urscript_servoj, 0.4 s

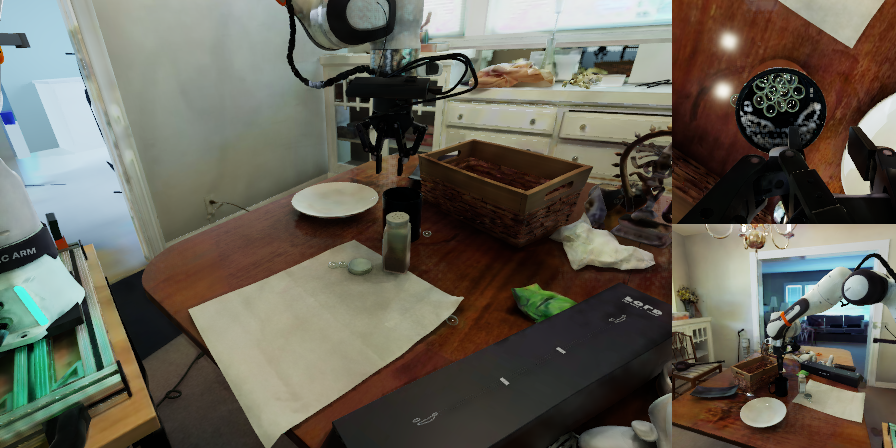R joints -13 27 -6 -99 3 125 -50, 622 -207 147, -4 0 -100, -50 87 2, 41. Camera 117 -687 382, 53 71 -46, 78 -62 -6
servoj([-0.2215, 0.4649, -0.1103, -1.7259, 0.0451, 2.1786, -0.8773])
rq_move(138)

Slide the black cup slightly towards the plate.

servoj([-0.2302, 0.4441, -0.1024, -1.7970, 0.0574, 2.2556, -0.9055])
rq_move(137)
